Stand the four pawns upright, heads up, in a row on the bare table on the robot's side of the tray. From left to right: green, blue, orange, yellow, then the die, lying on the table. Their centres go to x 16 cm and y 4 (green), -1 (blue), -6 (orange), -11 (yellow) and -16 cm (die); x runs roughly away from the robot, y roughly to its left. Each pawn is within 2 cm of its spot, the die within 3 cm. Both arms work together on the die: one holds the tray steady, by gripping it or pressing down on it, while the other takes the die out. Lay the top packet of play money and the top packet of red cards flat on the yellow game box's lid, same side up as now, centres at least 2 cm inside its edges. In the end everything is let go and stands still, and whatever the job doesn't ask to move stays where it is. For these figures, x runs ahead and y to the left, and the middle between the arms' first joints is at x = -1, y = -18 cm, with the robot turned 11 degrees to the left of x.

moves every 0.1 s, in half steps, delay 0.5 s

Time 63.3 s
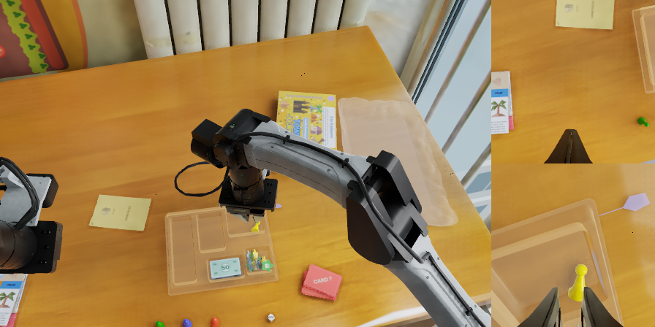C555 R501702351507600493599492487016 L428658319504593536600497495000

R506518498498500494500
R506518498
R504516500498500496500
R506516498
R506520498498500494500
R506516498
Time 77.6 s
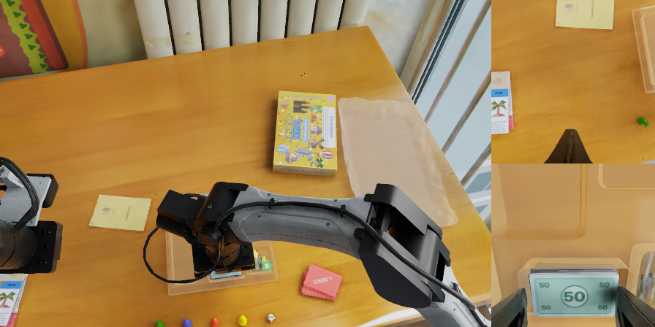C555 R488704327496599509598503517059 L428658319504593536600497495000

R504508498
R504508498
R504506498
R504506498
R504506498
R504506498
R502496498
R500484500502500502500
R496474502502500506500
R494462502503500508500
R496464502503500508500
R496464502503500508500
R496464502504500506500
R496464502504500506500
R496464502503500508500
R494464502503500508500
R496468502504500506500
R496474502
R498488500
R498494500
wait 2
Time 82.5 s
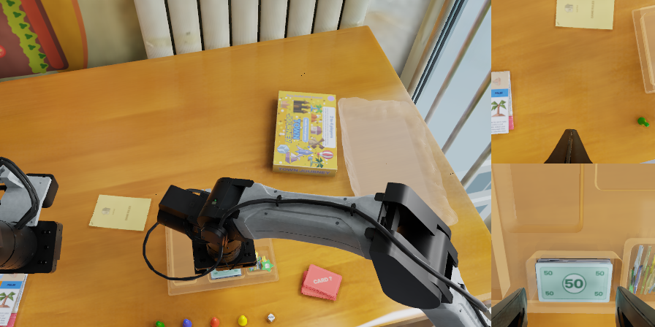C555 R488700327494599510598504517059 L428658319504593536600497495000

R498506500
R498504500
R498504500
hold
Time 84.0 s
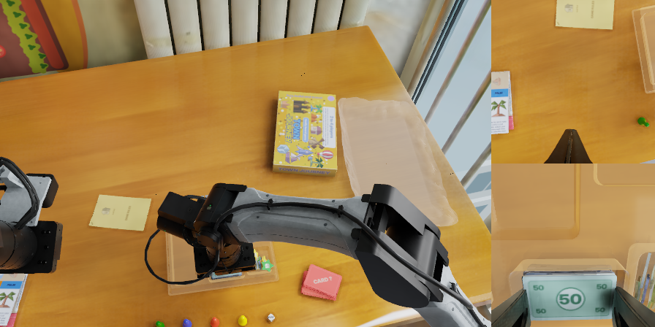C555 R489705327497600509598501517055 L428658319504593536600497495000

hold
R498482500502500504500
R494462502503500508500
R492446503505500512500
R490430505507500517500
R493420511507500519500
R497418516507500519500
R517430537505500514500
R535442559503500508500
R538454555
R546462554500496500500
R548464554
R551460562500494502500
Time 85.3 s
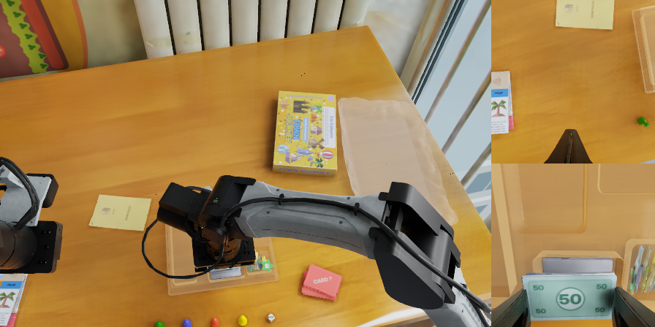C555 R487698328491599511598507517055 L428658319504593536600497495000

R553454572502496502500
R553452572
R545448572504494504500
R540446575504492506500
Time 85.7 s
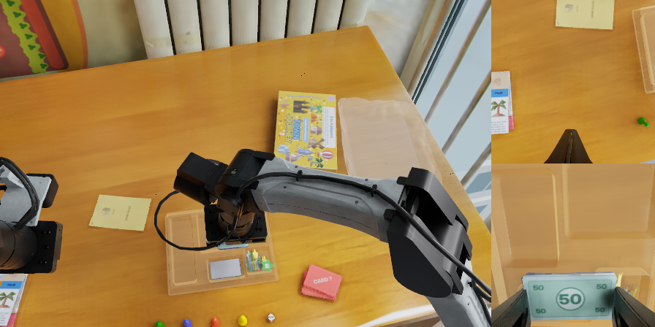C555 R493695337491599512599508515055 L428658319504593536600497495000

R540452577504492506500
R540464577502492504500
R542478576500494500500
R542494574500494498500
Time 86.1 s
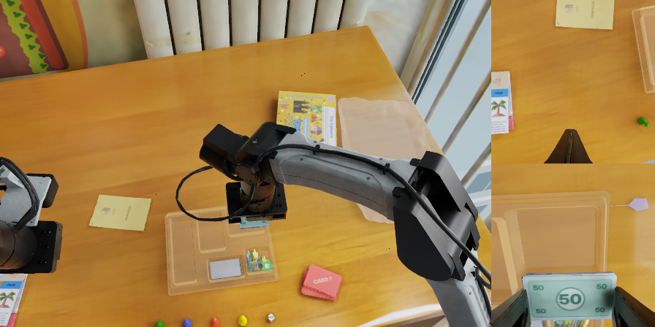C555 R503694349494599510599504514055 L428658319504593536600497495000

R545506572498492498500
R545506572496492498500
R544502576498494498500
R542502578500494498500
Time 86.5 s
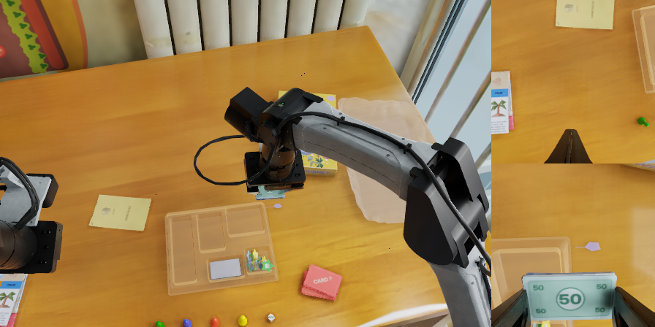C555 R511688361493599511599506513055 L428658319504593536600497495000

R542506576498494498500
R543508572498494498500
R539510565500494498500
R525504542500494500500
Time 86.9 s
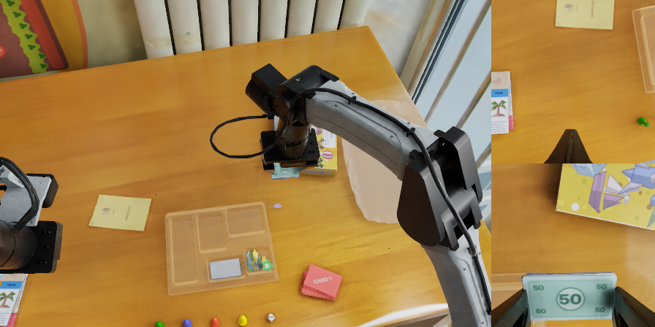C555 R518690374495599510599504513055 L428658319504593536600497495000

R518508531500494500500
R512512525500494500500
R514518525
R517518519
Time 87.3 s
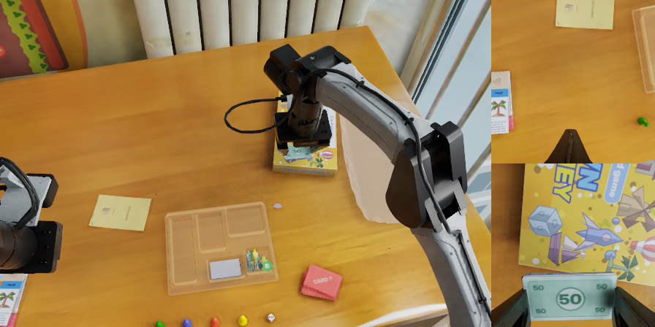C555 R526691386497600509599502513055 L428658319504593536600497495000

R513516513
R507512511
R504516506
R506522502
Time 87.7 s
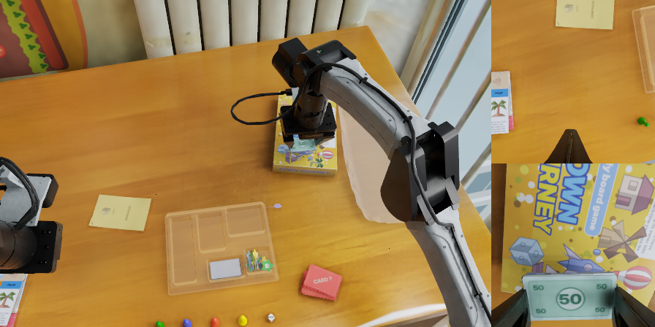C555 R528693391497600509599502514055 L428658319504593536600497495000

R510528499
R512528499
R512520499
R510514497
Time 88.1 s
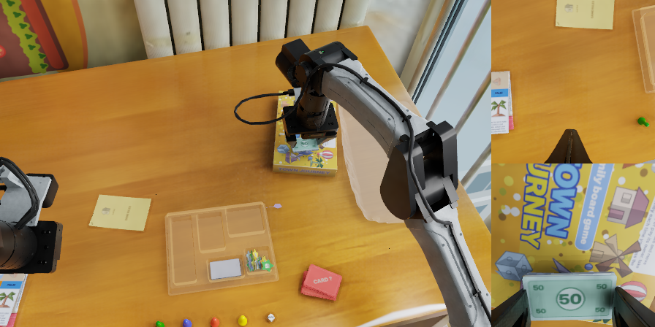C555 R530695393497599510599502514055 L428658319504593536600497495000

R508510497
R508510497
R508510497
R508510497
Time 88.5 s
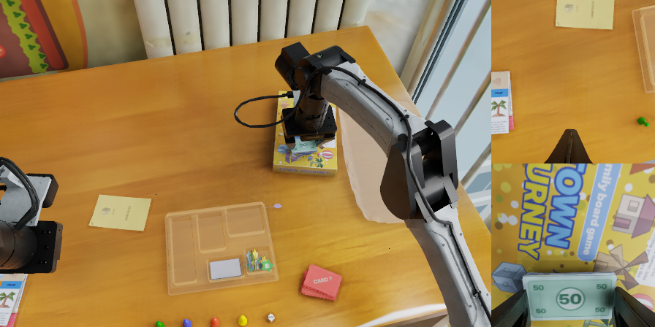C555 R530698394497599510599502515055 L428658319504593536600497495000

R506510496
R504506498
R502504498
R500504498
R500504498
R500504498
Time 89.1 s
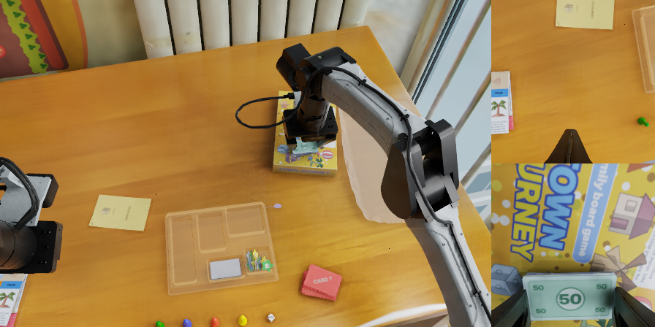C555 R530699394497600509599501515055 L428658319504593536600497495000

hold
hold
hold
R500500498500500500521
R500500498500500500521
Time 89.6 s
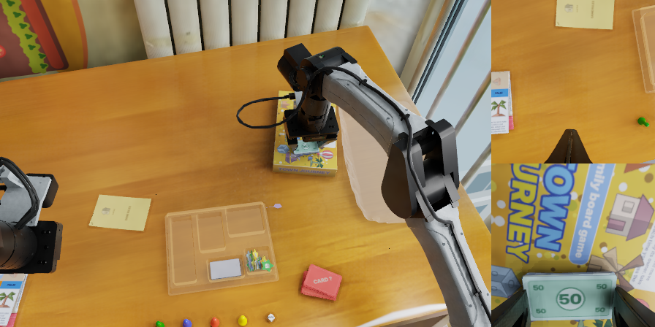C555 R531699394497600509599501515055 L428658319504593536600497495000

R500498498500500500511
R498494502
R498484504504500502500
R498474506506500502500
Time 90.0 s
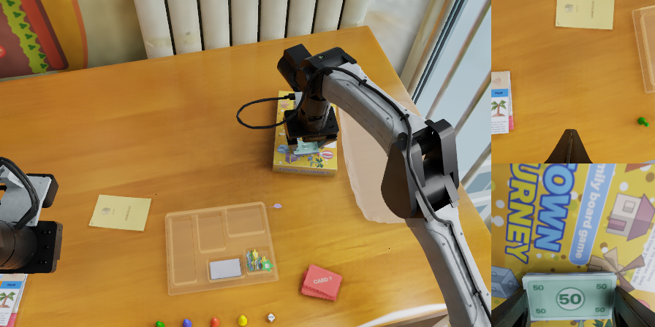C555 R531700394497600509599501515059 L428658319504593536600497495000

R495452508510500505500
R495430510515500509500
R493406511519500512500
R493382511523500514500
R495396484525506514506
R498420452523512512506
R502442424517518509500
R497456411515522507500
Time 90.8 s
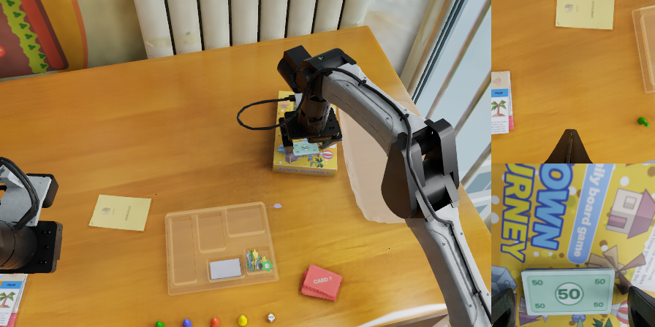C555 R531699394497600508599501515075 L428658319504593536600497495000

R493466409515522507500
R497466413515524507500
R500466420517526507500
R502466422519528508500
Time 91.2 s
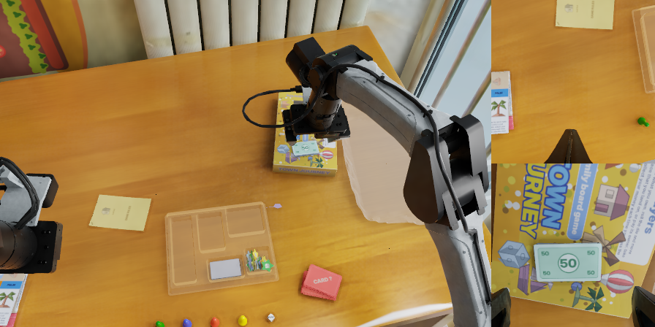C555 R532691390492598517599505513080 L428658319504593536600497495000

R500470422518528505500
R498472422517528507500
R498476424519530508500
R498478426519530508500
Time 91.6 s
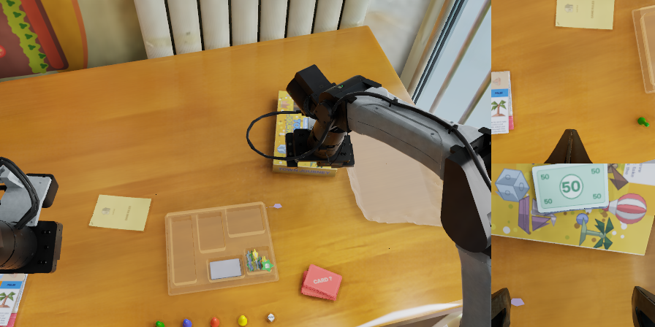C555 R532691375491597521600507506080 L428658319504593536600497495000

R498478426519530508500
R498480428519530510500
R498482428519530510500
R496484429519532510500
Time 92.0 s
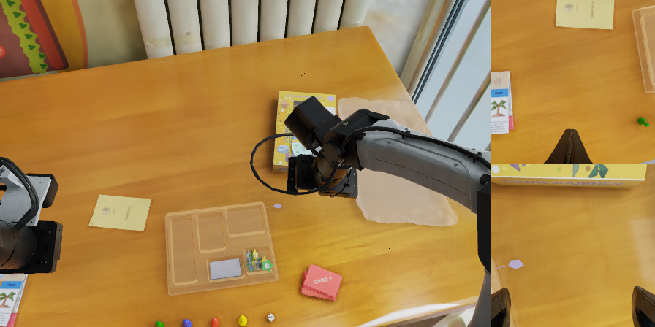C555 R532691360492596526600509497080 L428658319504593536600497495000

R496484429521532512500
R495484431521534512500
R497486438521534512500
R498490450519532512500
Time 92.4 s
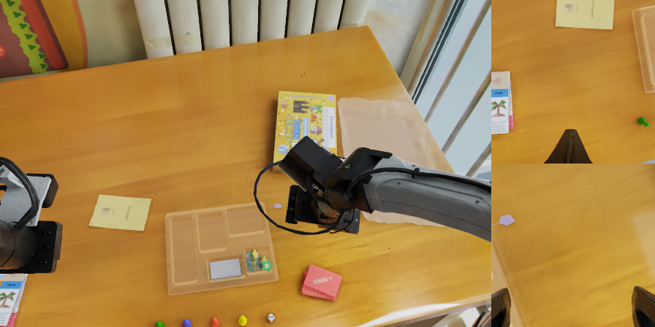C555 R531693345494595531599510488080 L428658319504593536600497495000

R505492460517528509500
R504490468515526509500
R503484482515520509500
R503488490512514505500
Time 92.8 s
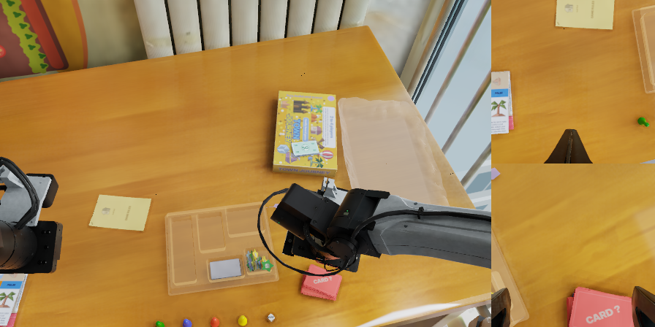C555 R529694332496593536597512479080 L428658319504593536600497495000

R505492492510510501500
R503496492508508499500
R503500492508506497500
R503504492506504494500
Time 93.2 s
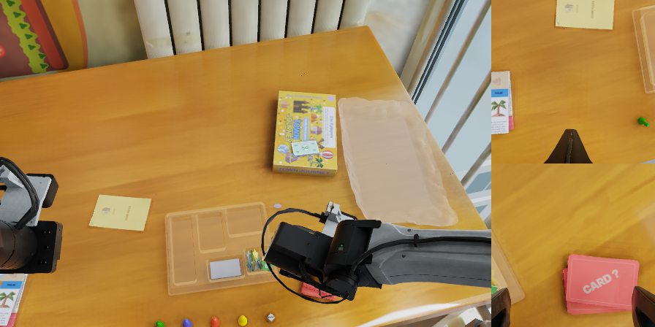C555 R529696324498592540594515470080 L428658319504593536600497495000

R503504492507504492500
R500504494506504494500
R496498498508504499500
R494490502508504501500
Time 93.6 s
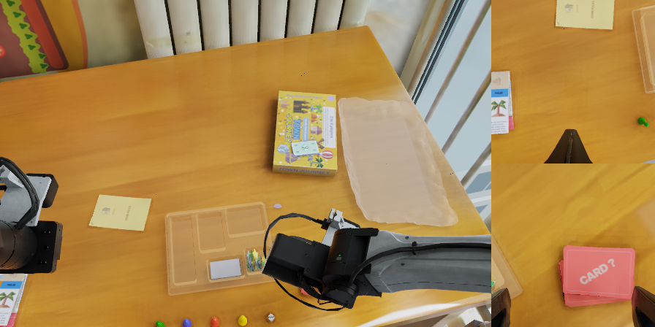C555 R529697322500591541593515467080 L428658319504593536600497495000

R496488506508502501500
R496488506508502503500
R494486506508502503500
R494486506508502503500
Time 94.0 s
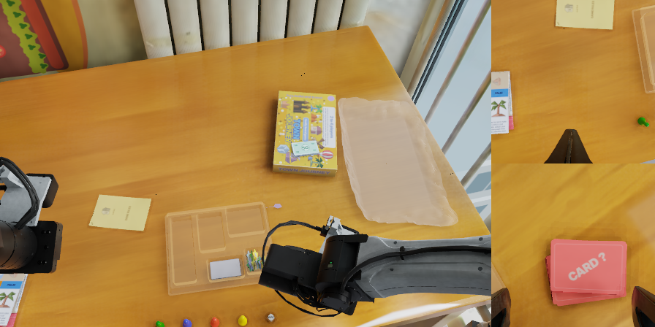C555 R530699319504591540594511467080 L428658319504593536600497495000

R494486506508502503500
R494488506506502502500
R492490505
R492490503
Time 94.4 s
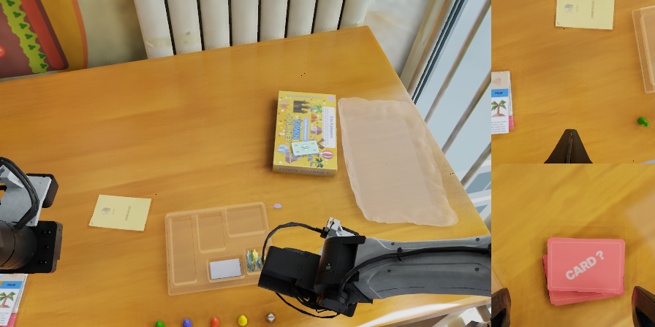C555 R530700319505591540594510466080 L428658319504593536600497495000

R492492501
R496496500
R496498500
hold
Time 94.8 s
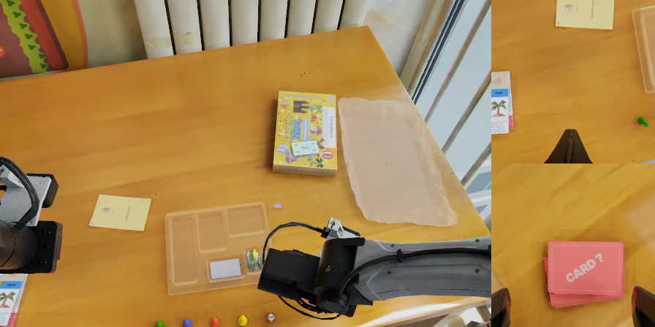C555 R530699320506590543593510466080 L428658319504593536600497495000

hold
hold
hold
R511512515498500496500
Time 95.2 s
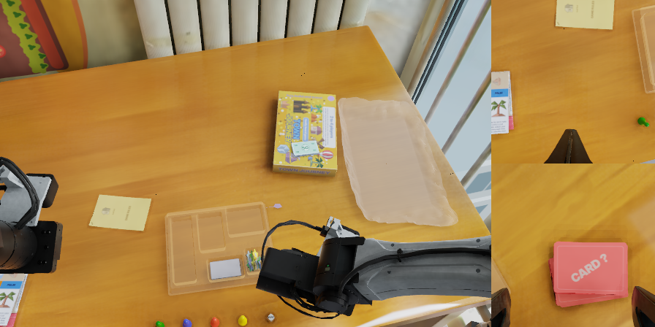C555 R529698320505590543593512465080 L428658319504593536600497495000

R520522528498500494500
R527530534497500490500
R536536533495500486500
R538540523495498482500
R537540517495498484500
R535536513495498486500
R536536505493498483500
R534538499493496483500
R532542497493496481500
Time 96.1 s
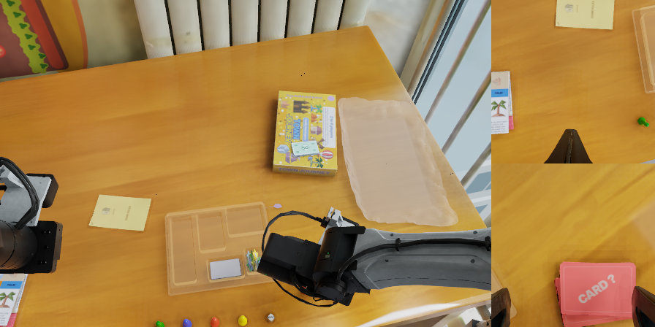C555 R530699325506590544592512463080 L428658319504593536600497495000

R533542495493498481500
R532540497493498483500
R530530496495498488500
R528524498495498490500
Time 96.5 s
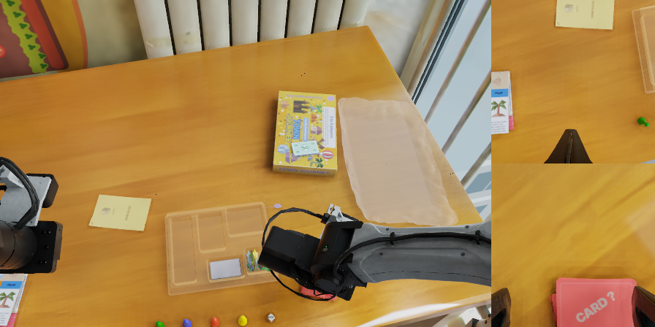C555 R531701327508590543593509463080 L428658319504593536600497495000

R528524498495500490500
R528524498495500490500
R526524498495500490500
R522518498497498492500
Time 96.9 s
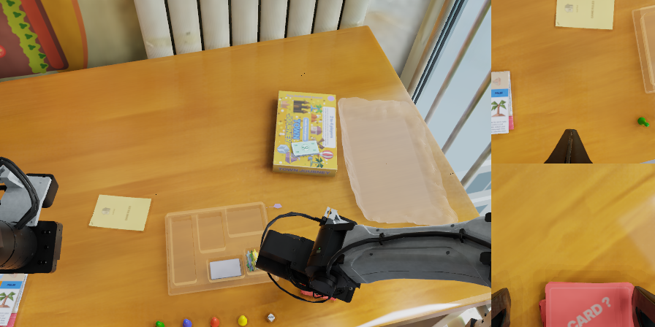C555 R532704327511590542593505464080 L428658319504593536600497495000

R512512497
R506504498
hold
hold
hold
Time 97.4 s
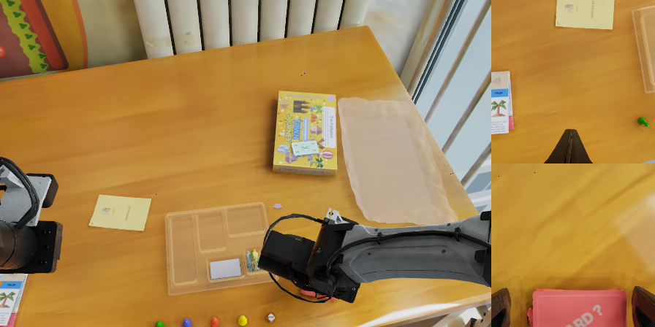C555 R535706327514590540593501464080 L428658319504593536600497495000

R500500500500500500477
R500500500500502500477
R500500500500502500488
hold
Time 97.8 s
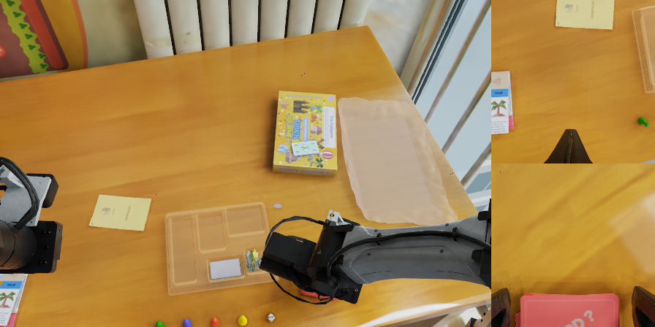C555 R536707327515590540594500465080 L428658319504593536600497495000

hold
hold
R500500500500500500506
hold
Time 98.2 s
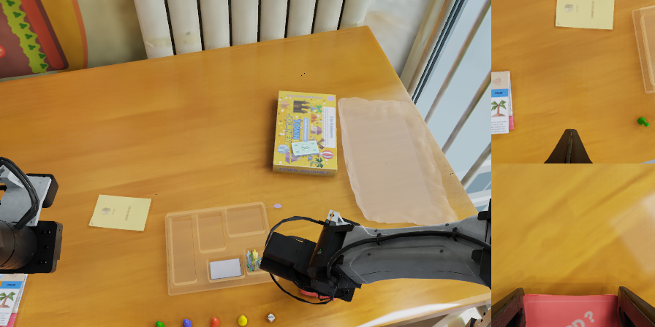C555 R536707327515590540594500465061 L428658319504593536600497495000

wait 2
R492482503503500508500
R488464505507500517500
R483448509508500521500
R479438512510500525500
R483442533508496521500
R486448551507492517500
R486452571505484510500
R480452581504476506500
R475450584502472506500
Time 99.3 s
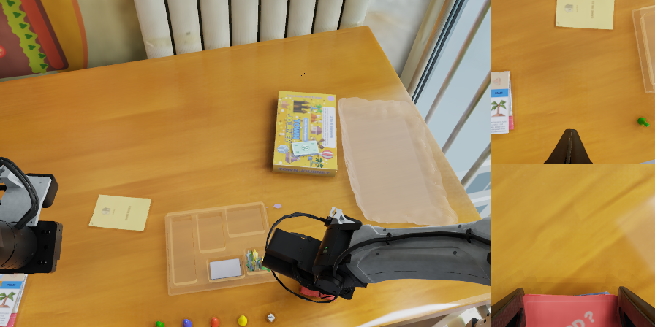C555 R535704327511590542593505465061 L428658319504593536600497495000

R475454586502470502500
R477462586500470500500
R477468586500468498500
R477466586500468500500
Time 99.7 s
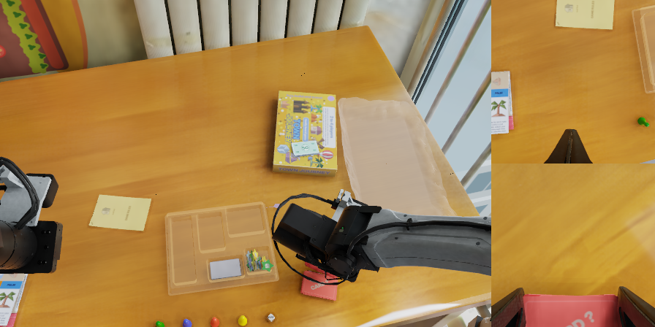C555 R536699336507590544593510464061 L428658319504593536600497495000

R477464588500468500500
R477462590502468502500
R477464590502468500500
R477468588502468500500
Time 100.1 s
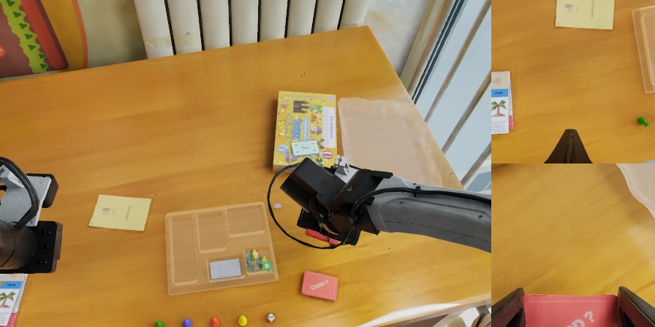C555 R536695350504590544595510472061 L428658319504593536600497495000

R477470588500470500500
R479476587500470500500
R477480588500470500500
R477484588502470500500
